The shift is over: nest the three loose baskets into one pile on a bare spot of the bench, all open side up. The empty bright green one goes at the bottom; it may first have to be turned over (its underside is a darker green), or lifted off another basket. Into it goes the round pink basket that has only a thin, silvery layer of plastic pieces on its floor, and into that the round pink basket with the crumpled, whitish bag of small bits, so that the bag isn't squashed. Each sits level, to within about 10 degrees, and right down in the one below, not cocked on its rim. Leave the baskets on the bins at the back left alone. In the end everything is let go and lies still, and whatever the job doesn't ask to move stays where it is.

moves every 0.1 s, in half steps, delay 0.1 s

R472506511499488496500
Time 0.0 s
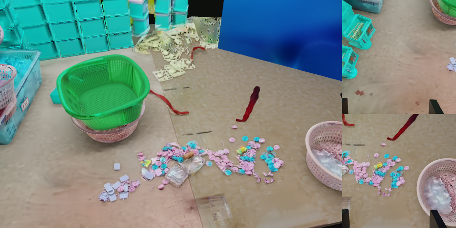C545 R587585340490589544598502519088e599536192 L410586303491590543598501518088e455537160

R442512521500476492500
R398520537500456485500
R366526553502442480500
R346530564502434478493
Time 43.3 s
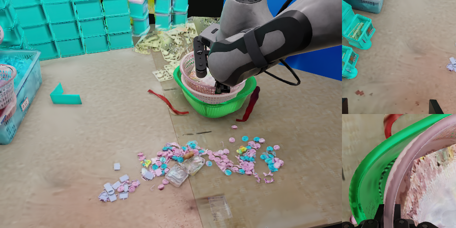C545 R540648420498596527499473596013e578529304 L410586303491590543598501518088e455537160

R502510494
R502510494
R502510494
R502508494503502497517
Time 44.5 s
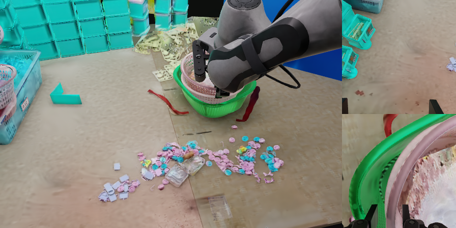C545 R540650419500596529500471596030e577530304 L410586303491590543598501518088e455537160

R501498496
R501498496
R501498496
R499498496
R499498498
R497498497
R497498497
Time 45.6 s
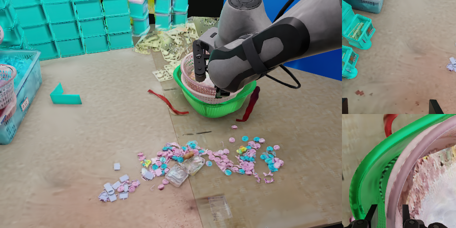C545 R540650419500596529500471596030e577530305 L410586303491590543598501518088e455537160

hold
hold
hold
hold
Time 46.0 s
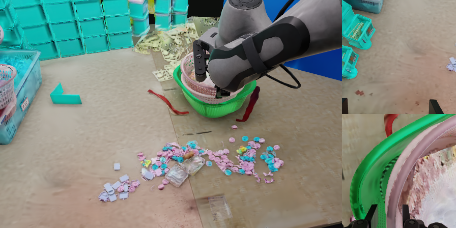C545 R540650419500596528500472596030e577530304 L410586303491590543598501518088e455537160

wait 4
R499490496
R500480494
R499458487
R500438479
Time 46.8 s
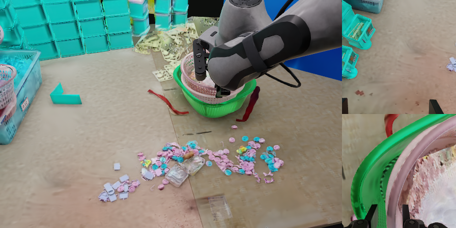C545 R540648419500596528500472596030e578529303 L410586303491590543598501518088e455537160

R502412471
R504392466
R504392470502500499522
R507400477502502499522
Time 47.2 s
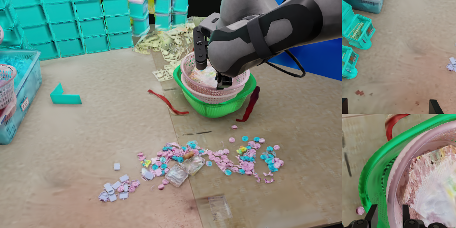C545 R539636416500596528500472596031e578524298 L410586303491590543598501518088e455537160

R507416483501502498537
R505430489500500500528
R505442497500500500532
R503446503500500500524
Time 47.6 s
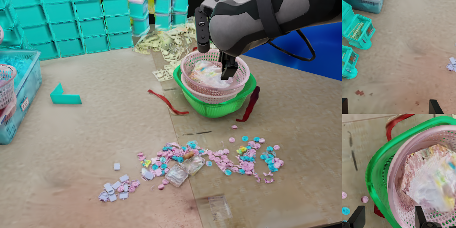C545 R540622413500596528500472596063e579519290 L410586303491590543598501518088e455537160

R502456507500500500521
R499464510502500501513
R499476512
R498488514
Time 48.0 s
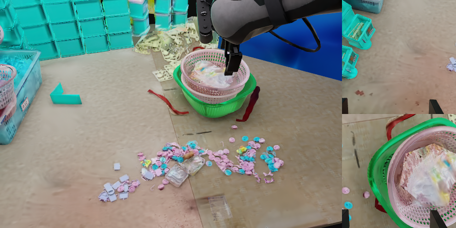C545 R540616412501596528499472596089e580518286 L410586303491590543598501518088e455537160

R500494515
R500498515
R500498515
R498498514
R498498514
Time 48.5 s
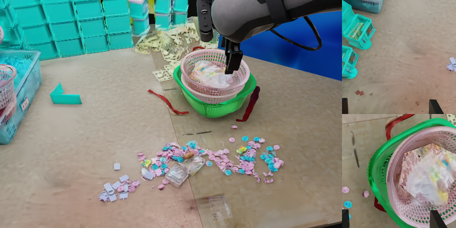C545 R540615412501596529499471596089e580517286 L410586303491590543598501518088e455537160

R497500512
R497502510
R496504507
R496506505
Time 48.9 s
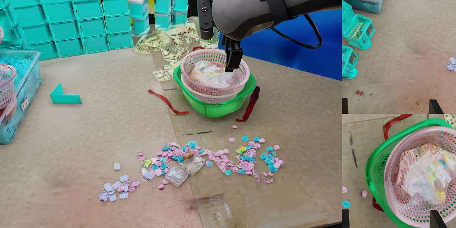C545 R540614413500596529499471596089e580517286 L410586303491590543598501518088e455537160

R497506503
R499504502
hold
hold
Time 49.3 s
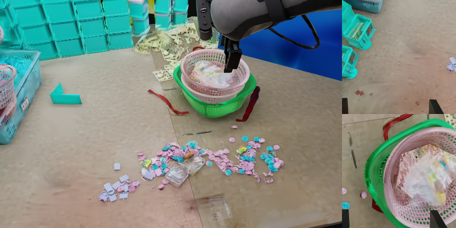C545 R540615414500596529499471596089e580518287 L410586303491590543598501518088e455537160

hold
hold
hold
hold
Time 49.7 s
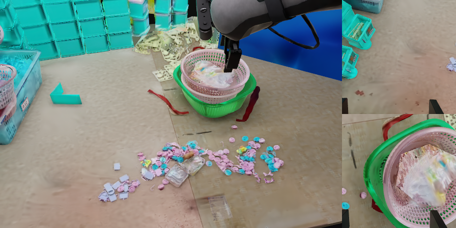C545 R540615414500596529500471596089e580518287 L410586303491590543598501518088e455537160

hold
hold
hold
hold
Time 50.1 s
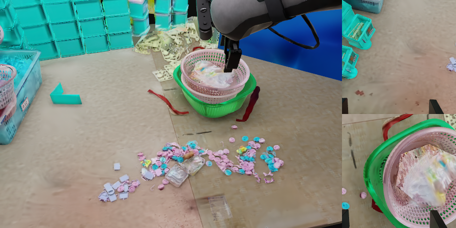C545 R540615414500596529500471596089e580518287 L410586303491590543598501518088e455537160

hold
hold
hold
hold
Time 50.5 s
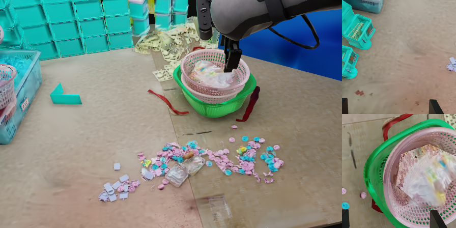C545 R540615414500596529500471596089e580518287 L410586303491590543598501518088e455537160

done
